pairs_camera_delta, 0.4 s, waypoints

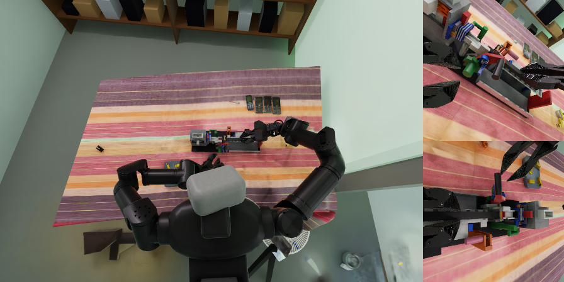R 183 -13 1242, -69 21 69, 2 -95 30, 16. L 32 97 1220, 37 -42 83, 54 82 18, 21. Camera 1286, -2 -30 -96

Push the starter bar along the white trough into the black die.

R: position x=-8 y=+0 z=+0 rotation rx=+0.0 ry=-0.2 rz=+0.1 grip=-16 | L: position x=+0 y=+0 z=+0 rotation rx=+0.1 ry=+0.1 rz=+0.1 grip=+1
